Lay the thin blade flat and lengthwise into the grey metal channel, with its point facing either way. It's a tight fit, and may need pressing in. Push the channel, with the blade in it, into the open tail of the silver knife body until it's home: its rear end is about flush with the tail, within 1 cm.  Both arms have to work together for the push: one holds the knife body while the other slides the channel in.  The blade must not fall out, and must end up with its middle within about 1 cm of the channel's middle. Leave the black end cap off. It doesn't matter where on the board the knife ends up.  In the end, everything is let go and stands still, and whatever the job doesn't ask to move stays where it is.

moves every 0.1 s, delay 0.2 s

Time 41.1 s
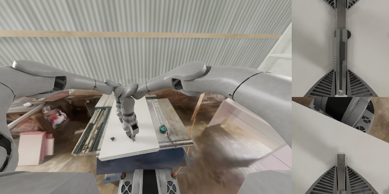C533 R475654344500600500415500447018e548540325 L456655375501600500415501448023e418519319 E500533

R500500500500500500514
R500500500500500500513
R500500500500500500509
hold
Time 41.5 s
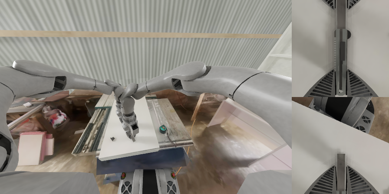C533 R475655344500600501415500447025e548540325 L456655375501600500415501448023e418519319 E500533

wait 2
R506502490505501503500
R513503479509501506500
R520502475511502507500
R522503476511503507500
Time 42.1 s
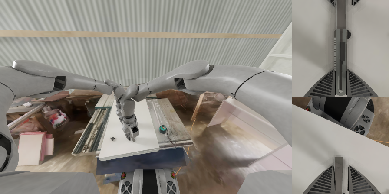C533 R475655340497600504416500446030e552539326 L456655375501600500415501448023e418519319 E500533

R514502486507502504495
R507500496502501501495
R504500504501501499492
R504501504500501499492
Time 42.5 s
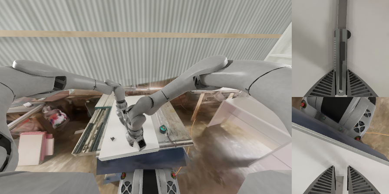C533 R481656331489598516415499448026e566536327 L456655375501600500415501448023e418519319 E500533

R503501503500501499492
R503501502500501499493
R503501501500500499494
R502501501500500500495
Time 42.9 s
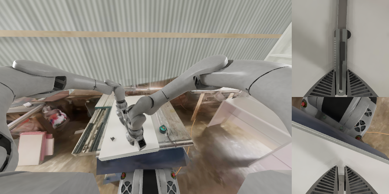C533 R481656332489598516415499448013e566536327 L456655375501600500415501448023e418519319 E500533

R501501501500500500495
hold
hold
hold
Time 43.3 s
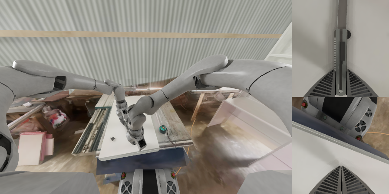C533 R481656332490598516415500448000e566535327 L456655375501600500415501448023e418519319 E500533

hold
R498500505
R495500509
R489500517
R484500523
R481499523
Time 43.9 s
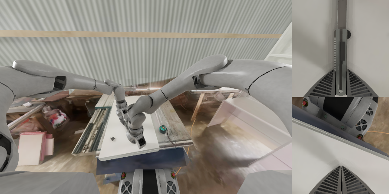C533 R481656336490598517414500448000e565536327 L456655375501600500415501448023e418519319 E500533

R483500519
R486500512
R488500508
R489500507
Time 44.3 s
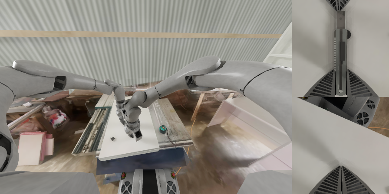C533 R475656346490598518414501448000e560536327 L456655375501600500415501448023e418519319 E500533

R490500506
R491500504
R492500502
R492499501
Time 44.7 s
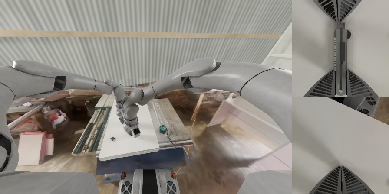C533 R473656350490598518414501448000e556537327 L456655375501600500415501448023e418519319 E500533

R493499500
R494500499
R494500499
R493500500
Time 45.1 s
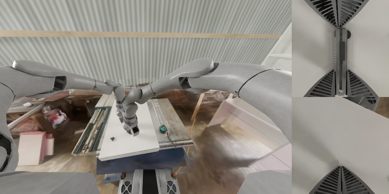C533 R471656352490598518414501448000e554538326 L456655375501600500415501448023e418519319 E500533

R494500499
R494499499
R494499498
R494499498
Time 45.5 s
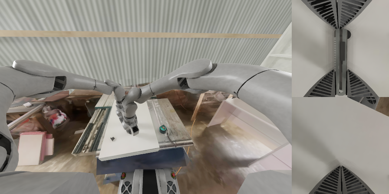C533 R471656353491598517415501448000e553538326 L456655375501600500415501448023e418519319 E500533

R495499498
R495499498
R496499499
R497500500
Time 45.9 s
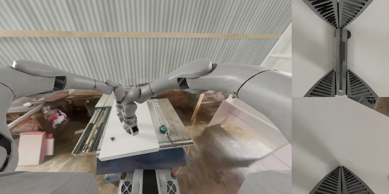C533 R470656353490598517415501448000e553539326 L456655375500600500415501448023e418518319 E500533

R498500500
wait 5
R504495493 L501501499500500500514
R509491485
R518482490 L500501500500500500524
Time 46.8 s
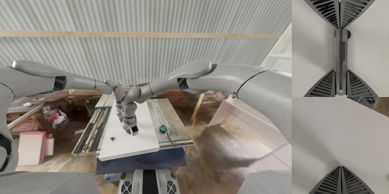C533 R470656352490598516415500448000e554538326 L456655375500600500415500448024e418518319 E500533

R521475497 L500500501500500500517
R522471503 L500485501500500500510
R522470503 L500470500
R515481503 L500470501
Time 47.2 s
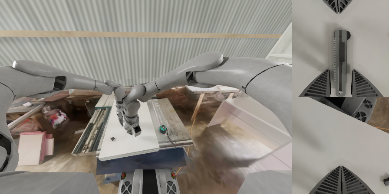C533 R475649347489598516415499448000e560533327 L456655375500600500415500448048e418518319 E500533

R509493503 L500479503
R505500501 L500486501e503487499
R505501500 L501489500e504487500
R504501499 L503489503
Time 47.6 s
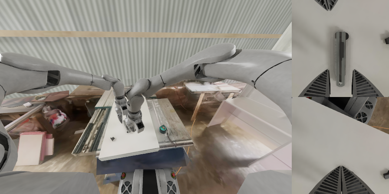C533 R478642348489598517414499448000e565528328 L455646375500600500415500448049e416513317 E500533

R504501499 L503492502
R504501499 L501494499
R503501500 L500494499
R502501500 L500494499e504491500
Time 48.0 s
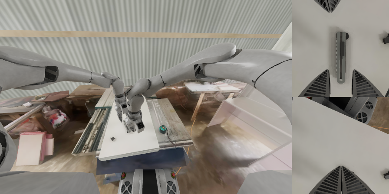C533 R479642348489598517414499448000e565528328 L456643375500600501415501448049e417510317 E500533

R502501500 L500494499e505490501
L502494503
L502497502
hold
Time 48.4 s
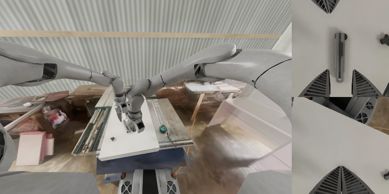C533 R479642348489598517415500448000e565527328 L455641375500600500415500448049e417507317 E500533

hold
hold
hold
hold
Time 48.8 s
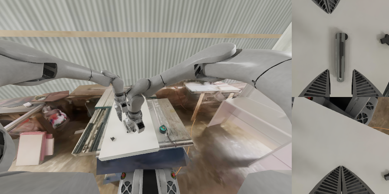C533 R479642348490598517415500448000e565527328 L455641375500600500415500448049e418507317 E500533

hold
hold
hold
hold
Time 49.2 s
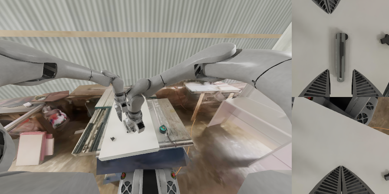C533 R479642348490598517415500448000e565527328 L456641375500600500415500448049e418507317 E500533

hold
hold
hold
hold
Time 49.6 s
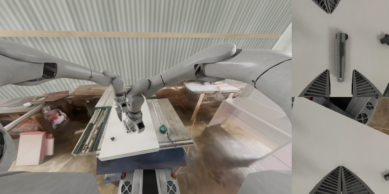C533 R479642348490598517415500448000e565527328 L456641375500600500415500448049e418507317 E500533

done
